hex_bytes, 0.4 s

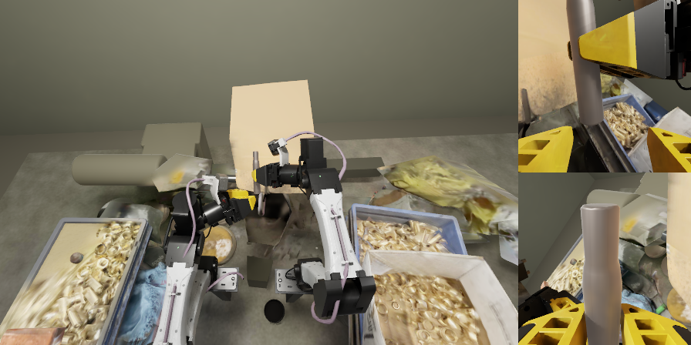R -10 599 390, -88 38 28, 47 66 59, 19. L -38 620 323, 86 10 50, 44 -63 -64, 50. Camera 1120, -1 84 55, 100 1 0

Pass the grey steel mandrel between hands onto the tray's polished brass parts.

800806803800800800F338047F89448017EA8027A8
